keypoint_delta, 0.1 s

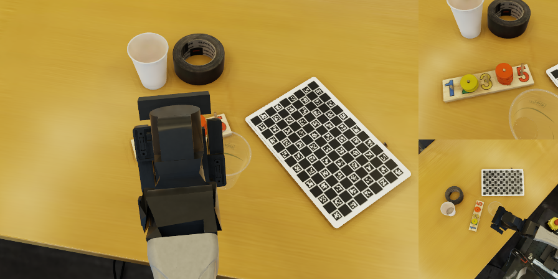R -46 593 293, -8 67 74, 99 0 11, 74. Camera 755, -1 86 51, 100 1 0

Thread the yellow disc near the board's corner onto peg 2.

done
